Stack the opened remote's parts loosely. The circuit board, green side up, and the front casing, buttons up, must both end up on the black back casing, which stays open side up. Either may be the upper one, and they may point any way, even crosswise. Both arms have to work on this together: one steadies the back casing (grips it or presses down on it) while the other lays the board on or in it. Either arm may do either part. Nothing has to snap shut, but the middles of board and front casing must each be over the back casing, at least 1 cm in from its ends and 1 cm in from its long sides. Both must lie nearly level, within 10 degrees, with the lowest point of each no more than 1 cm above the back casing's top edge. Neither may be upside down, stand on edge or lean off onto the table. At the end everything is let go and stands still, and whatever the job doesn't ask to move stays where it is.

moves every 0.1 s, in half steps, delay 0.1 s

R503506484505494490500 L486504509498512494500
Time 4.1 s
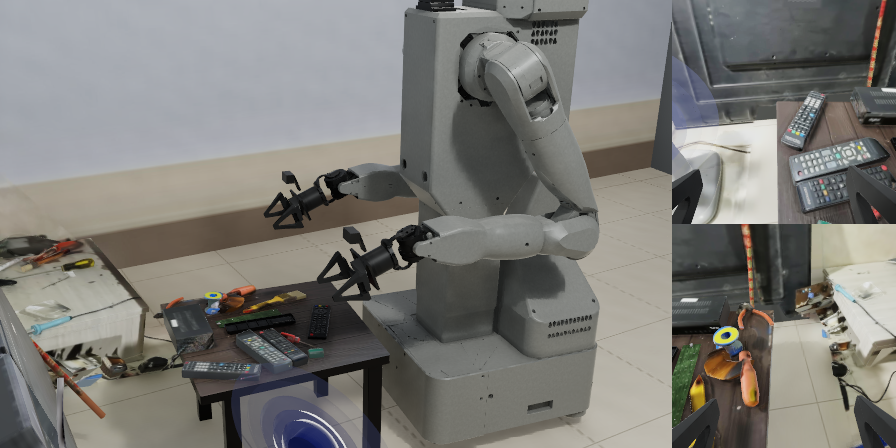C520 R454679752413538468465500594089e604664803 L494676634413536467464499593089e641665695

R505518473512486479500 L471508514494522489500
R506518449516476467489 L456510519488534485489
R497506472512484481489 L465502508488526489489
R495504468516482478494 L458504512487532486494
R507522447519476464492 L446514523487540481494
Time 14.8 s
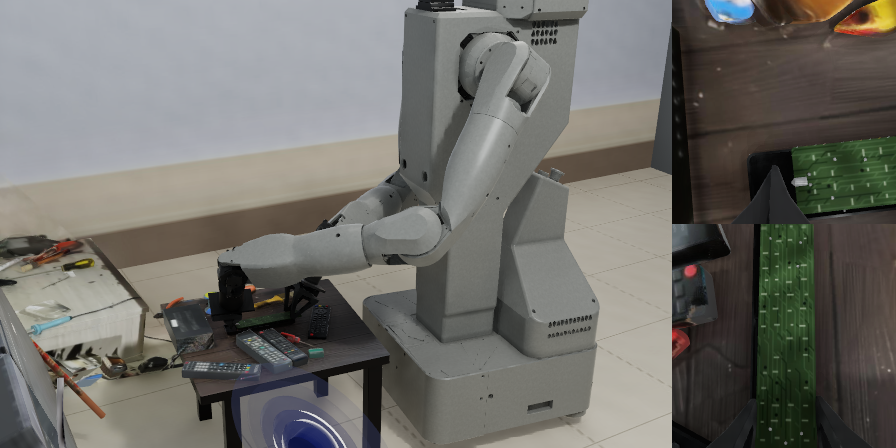C520 R470721693453585476463506593038e555673797 L435722680489589544597499525000e546649640

L503510497
L505512496
L503510497
L504510499
L504510499
R500500500500500500517 L503510497
R500498500500500500517 L505512496
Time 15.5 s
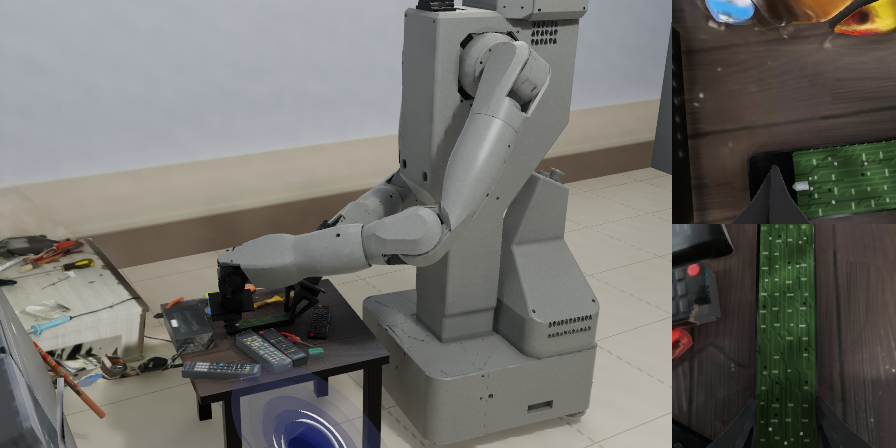C520 R471721693453585475462506592040e555673797 L435722680489589544597499525000e546649640

R500500500500500500514 L503510497
L504510499
L504510499
L503510497
L503510497
R505476502499494503500 L505512496
R512452504498486505500 L504510499
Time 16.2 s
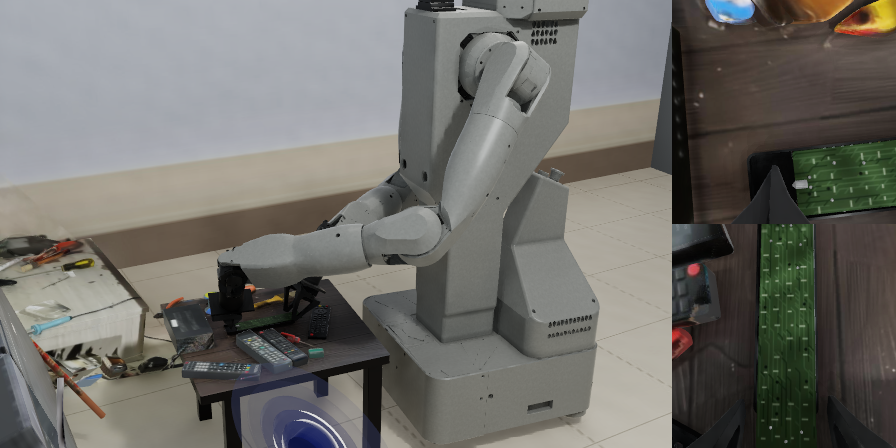C520 R471721693453585475462506592054e555673797 L435722680489589544597499525000e546649640

R520442514499466504500 L505490496
R524448528501452504500e448476596 L506470494
R523462543505444502500 L511444483500500500514
R514466546505444502500 L511424471500500500511
R513466544506440504500e358422623 L515420446501500502540
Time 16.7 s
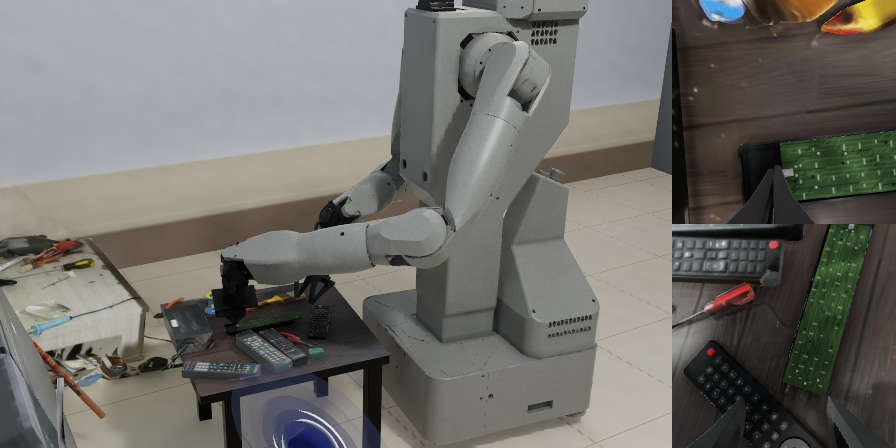C520 R480710694465584459434509575054e547669813 L438718679490590542597499526005e549649637

R516464545504434505500e337402624 L520420428501500502531
R524460545503428503506e325380617 L528426414500500500540
R523458554505422502506e321362612 L530428414500500500535
R520456563506416504505e319346600 L525438430501500502540
R521454567506412504500e323338588 L520448447503500501526
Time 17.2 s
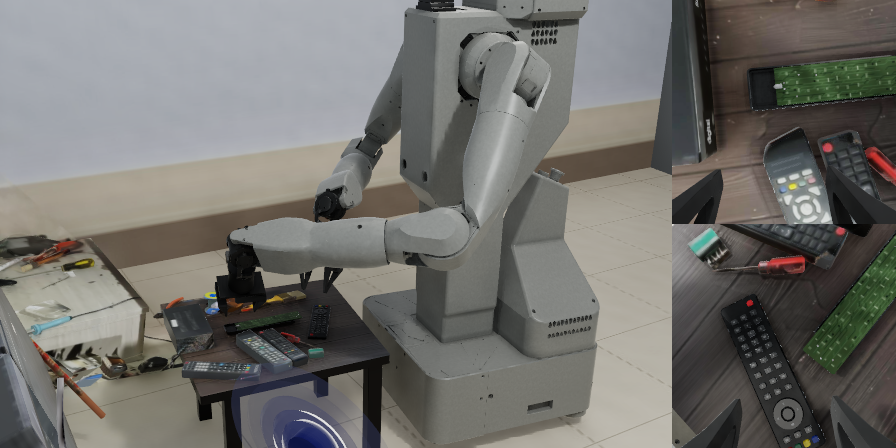C520 R486706697481584450412508548059e526657829 L444704664489590542596499526064e556645624

R521482556507418502500e346356563 L511468475502500499512
R519510549507424502500e366376540 L501482497
R510528541507442502500e394402524 L499488509
R498538532507458502500e419428511 L499488511
R486532528508472504500e442448505 L498488507
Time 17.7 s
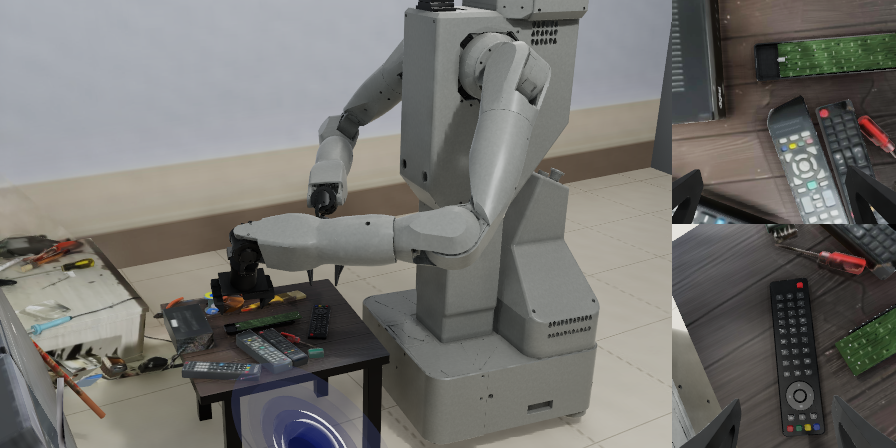C520 R493704700501584446401508511060e506642836 L446698656488590541596500528089e559642618

R477518520504486505500e466468505 L498488507
R475498508 L498492505
R482492502 L499494504
R495498504 L499496503
R498500505
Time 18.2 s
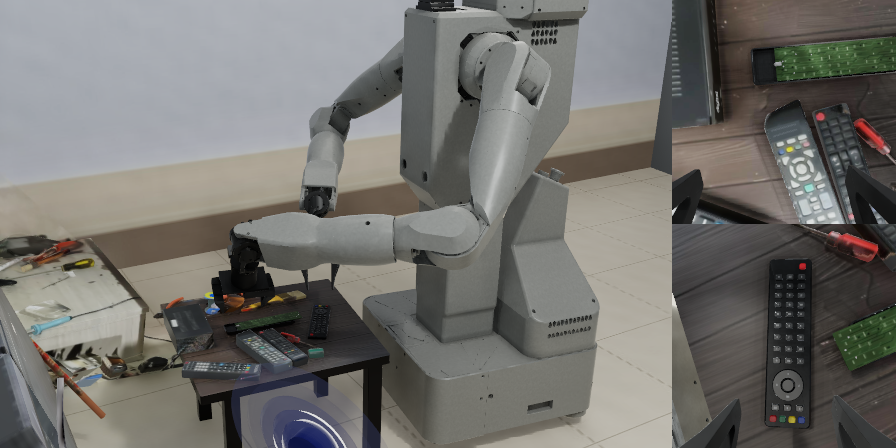C520 R490708703504585448400506502060e500636837 L446698657489590542596499527089e559642618

R498502505
hold
hold
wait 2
R501522491500500500509
R503544484500502500509
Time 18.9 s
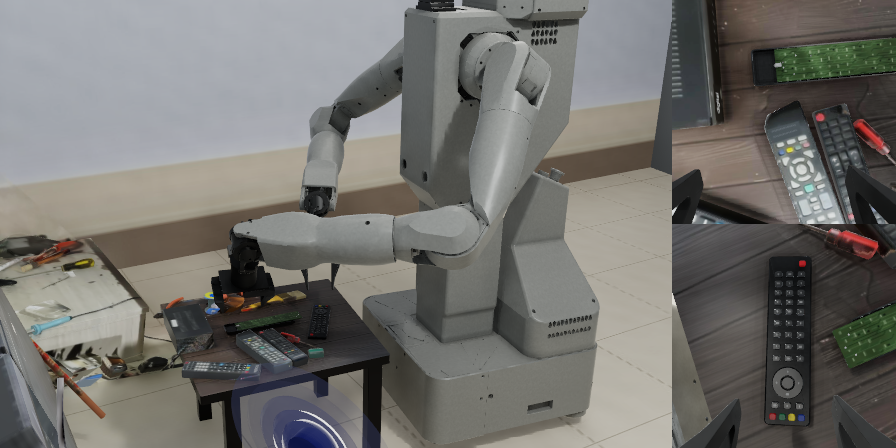C520 R490708704504585448400506502062e500636837 L446698657489590542596499527089e559642618

R505564477502502499507
R512572473
R512558475
R505540479e493512473
R502524487e490502482
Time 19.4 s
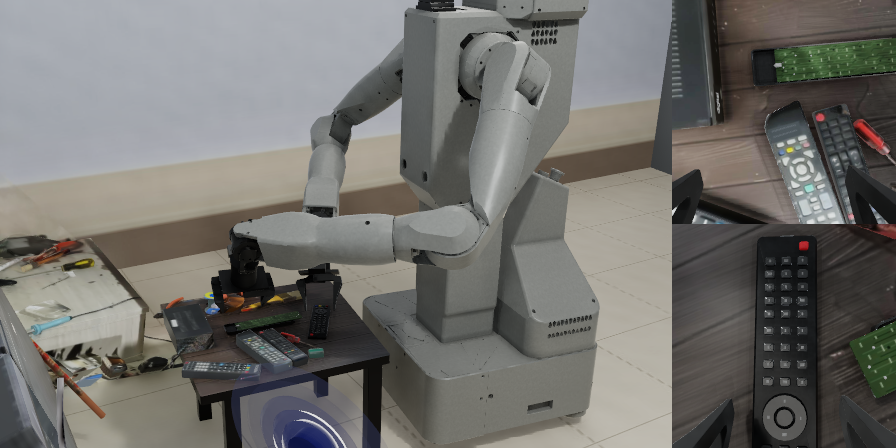C520 R490722700503586448400505503069e501641831 L446698657489590542596499527089e559642618

R499516490
R497508491497500499468
R499506492497500499468
R504504494499500498481
R505502496502500499493
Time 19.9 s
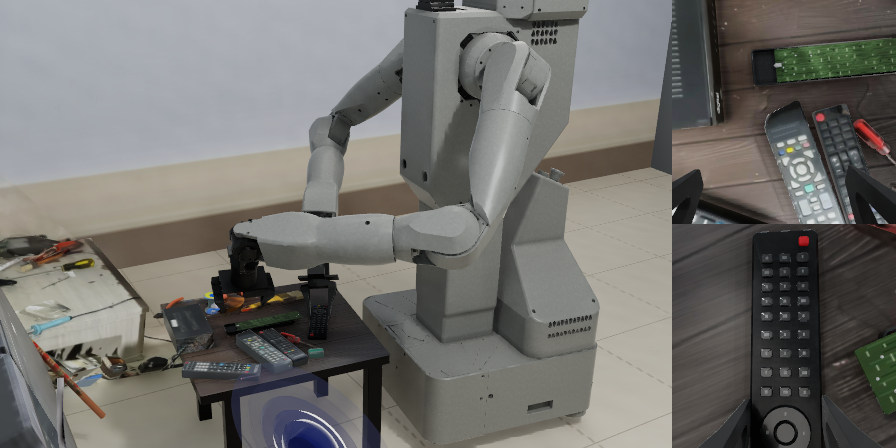C520 R490724699503585447400505503046e500641829 L446698657489590542596499527089e559642618

R503502497502500499493
R505500496500498500493
R501480497
R499458498
R492444503
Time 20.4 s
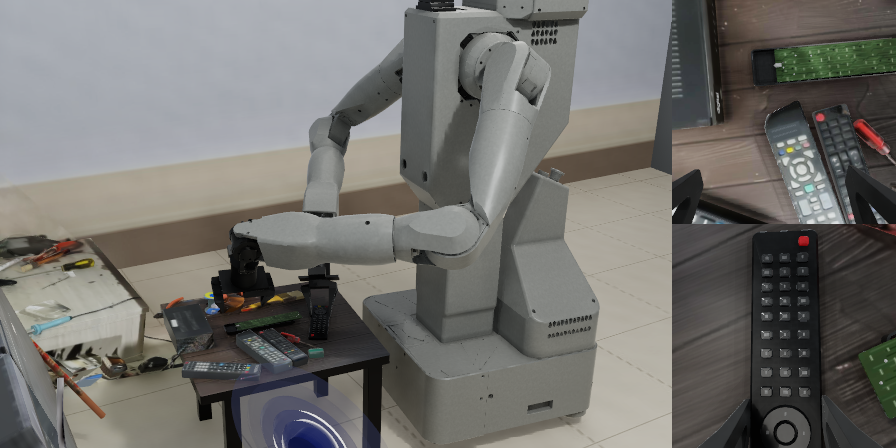C520 R491724698503585448400506503046e500641829 L446698657489590542596499527089e559642618

R479434501
R472456503
R480480503
R494496502
hold
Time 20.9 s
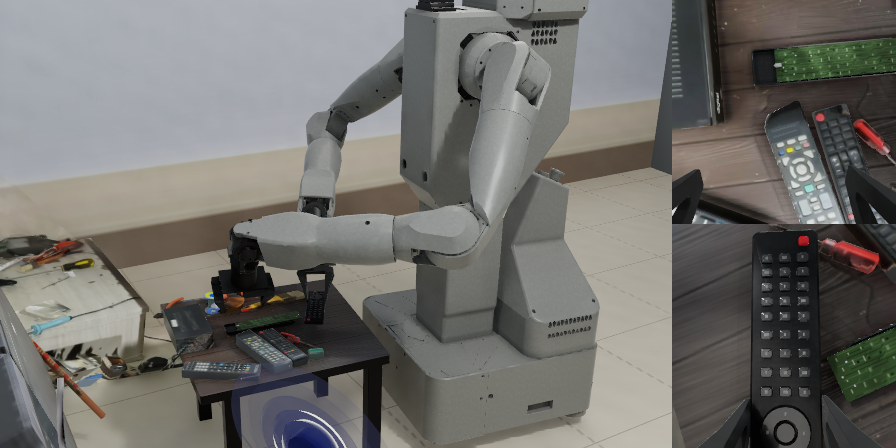C520 R488713698502585447400504503046e498638831 L446698657489590542596499527089e559642618

hold
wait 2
R491500499500514500490
R484500497500526500490
R478502491499540498490
R484502484499546496490e541542484
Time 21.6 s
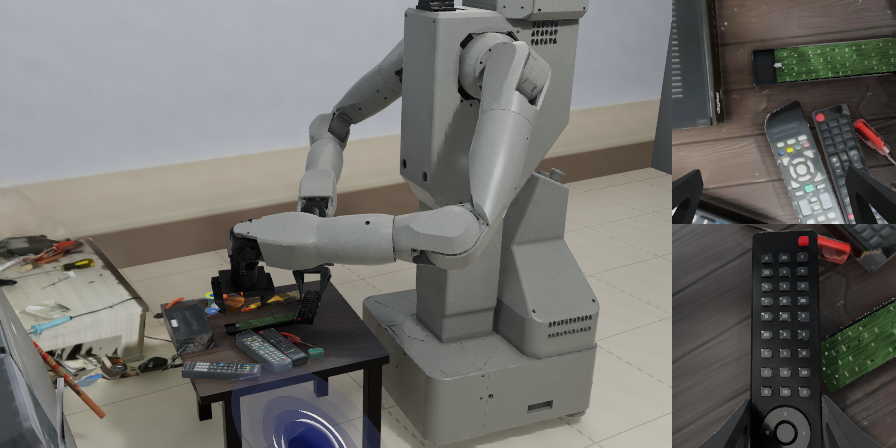C520 R483714699495585448401504516046e501641831 L446698657489590542596499527089e559642618

R486502477499550496490e544548474
R488504477499550496490
R476498474497552499490
R483502476497552497490
R488506477497552497490e548550450
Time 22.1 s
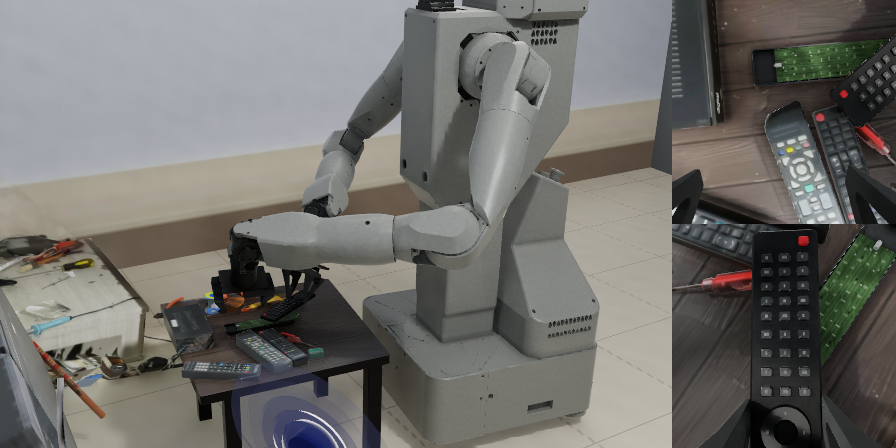C520 R474712696472585456419504559046e512652825 L446698657489590542596499527089e559642618

R487506475497552497490e546548442
R478502474497552499490
R465492472496554499490
R473510471497542497490
R480532473497536497490e632564385
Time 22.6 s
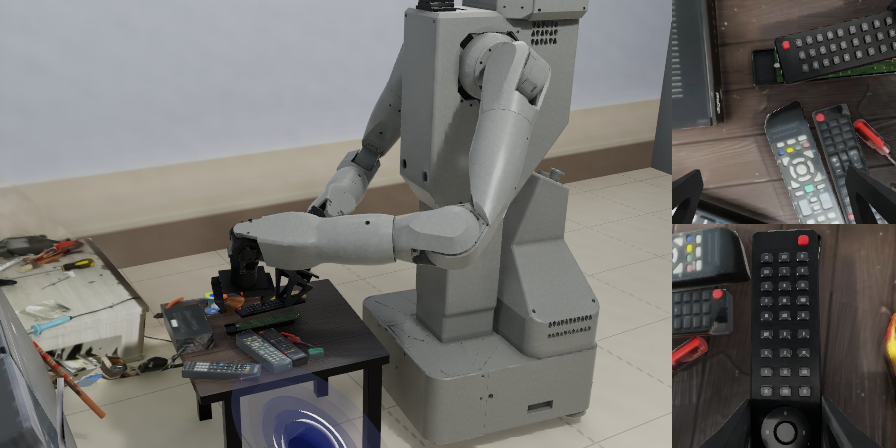C520 R465711693455584470452505588046e525664811 L446698657489590542596499527089e559642618

R493546479501524496490e598544411
R500548483500514494490e565526436
R507534485499504496490
R502520495
R492504501
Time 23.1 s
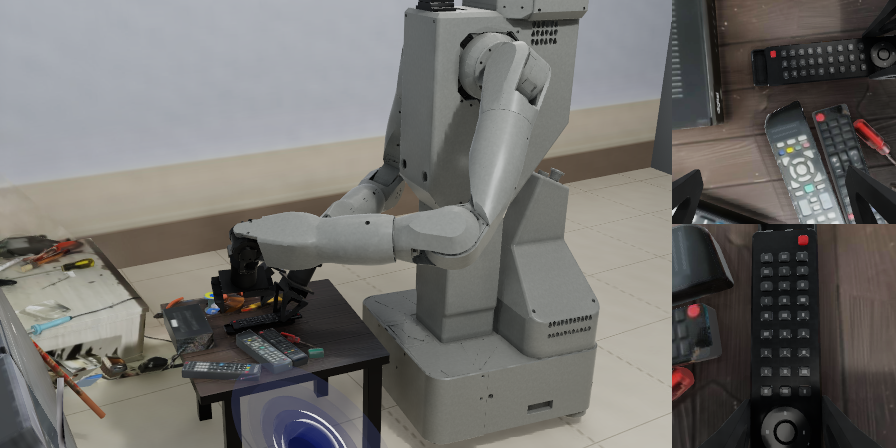C520 R464720689454586476463506593046e541671797 L446698657489590542596499527089e559642618

R494498500e509504490
R494498500e509504490
R494498500
R502502495
R504500494
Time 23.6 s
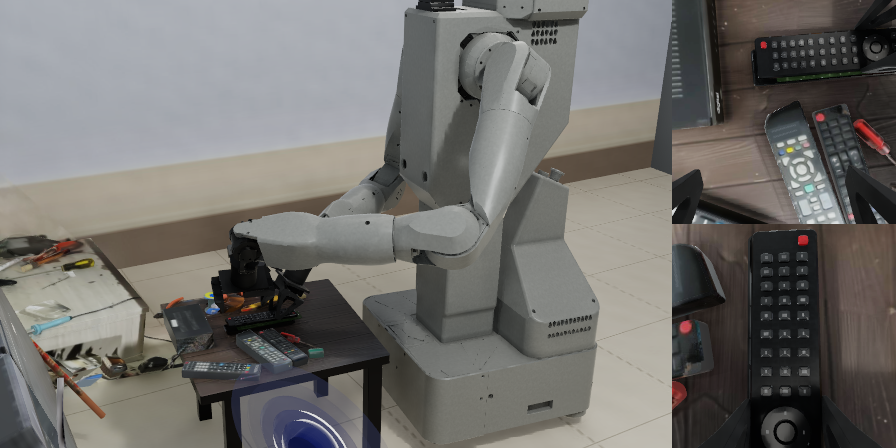C520 R461720690453585476464506593046e542672797 L446698657489590542596499527089e559642618

R501498497
hold
hold
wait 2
R499500498500500500518
R500500500500500500518
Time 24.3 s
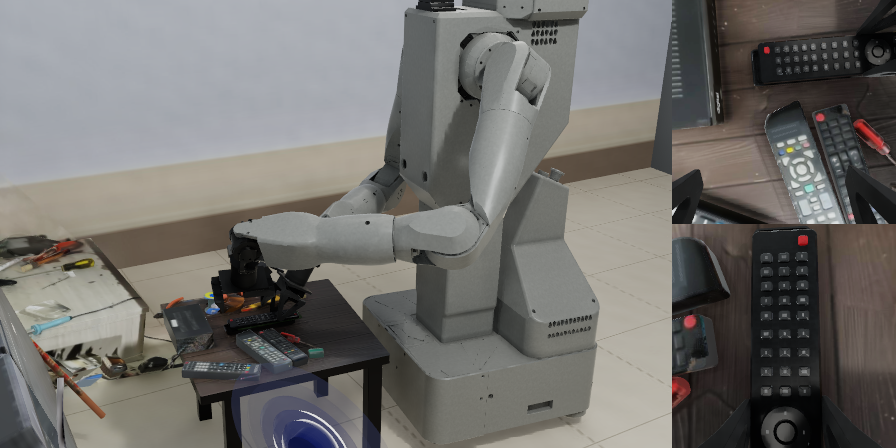C520 R462720690453585476464506593047e542672796 L446698657489590542596499527089e559642618

R500500500500500500514
hold
hold
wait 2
R505478502
R510458503
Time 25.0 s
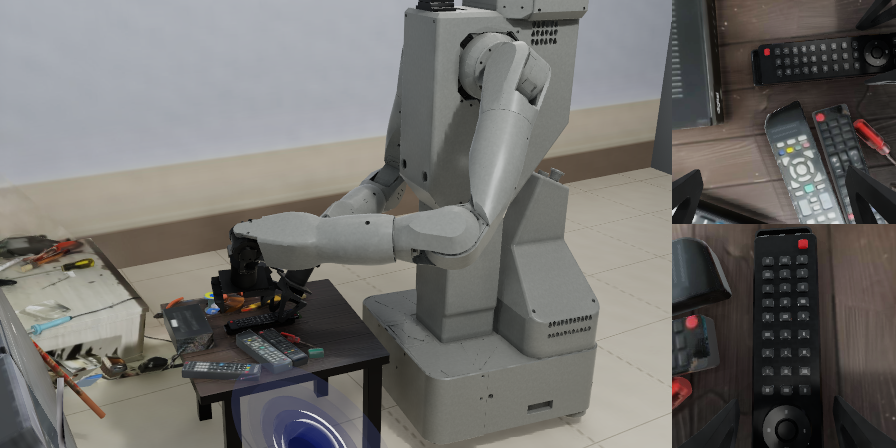C520 R462720690453585476464506593062e543672796 L446698657489590542596499527089e559642618

R521432505497500503512
R530416509494500508512e586514481
R539428508494502508514e598514477
R551448500495500504509
R538474493496498499505
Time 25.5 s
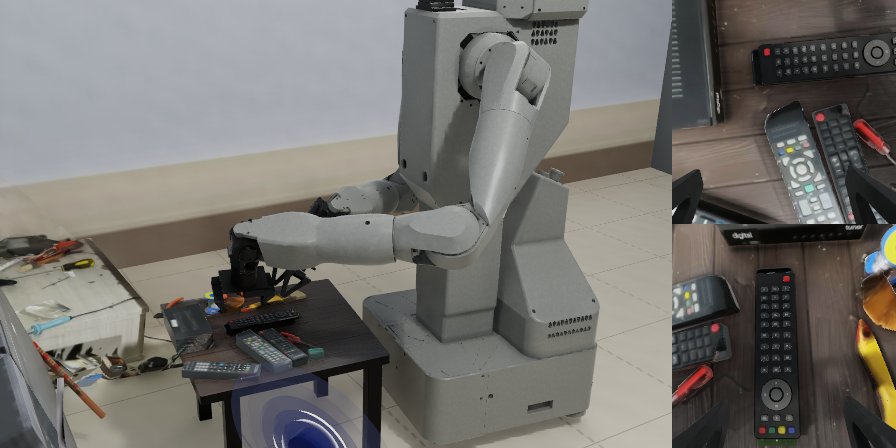C520 R466703693447581475464505593077e554674795 L446698657489590542596499527089e559642618

R511492501
R494500506
R493498504
R496500501
hold
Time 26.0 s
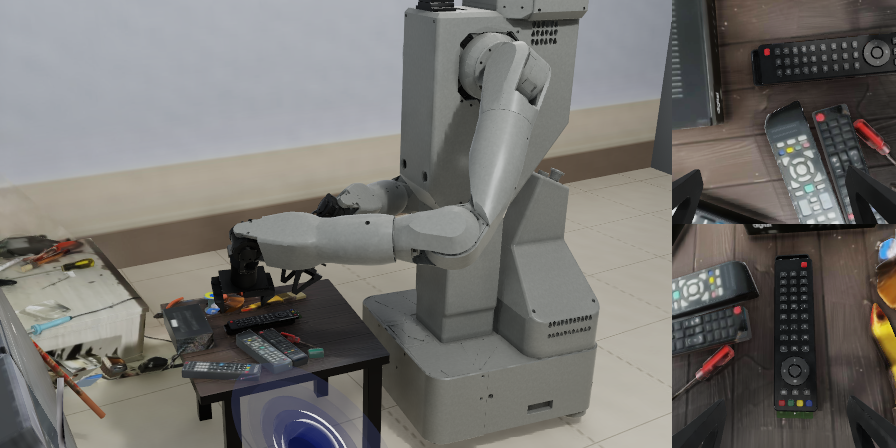C520 R470701692449582473463507593080e559674794 L446698657489590542596499527089e559642618

hold
hold
hold
hold
hold
